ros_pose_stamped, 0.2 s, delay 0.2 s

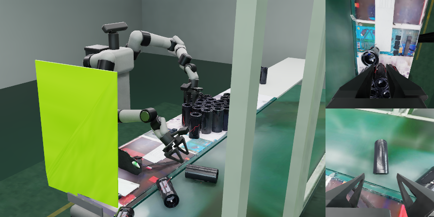R 609 -252 92, 70 18 -69, 25 -97 0, 82. L 418 133 201, 1 -22 -98, -100 -4 0, 31. Camera 1313 -1445 828, -53 77 -34, 82 57 0
right_pose: {position: {x: 0.6093, y: -0.2515, z: 0.0917}, orientation: {x: -0.912, y: -0.114, z: -0.391, w: 0.048}}
right_gripper: {position: 0.0824}
left_pose: {position: {x: 0.4175, y: 0.1333, z: 0.2013}, orientation: {x: 0.718, y: -0.688, z: 0.080, w: 0.076}}
left_gripper: {position: 0.0310}

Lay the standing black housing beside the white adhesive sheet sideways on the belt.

right_pose: {position: {x: 0.6094, y: -0.2513, z: 0.0918}, orientation: {x: -0.912, y: -0.114, z: -0.391, w: 0.049}}
right_gripper: {position: 0.0833}
left_pose: {position: {x: 0.4224, y: 0.1311, z: 0.1904}, orientation: {x: 0.748, y: -0.660, z: 0.055, w: 0.046}}
left_gripper: {position: 0.0320}
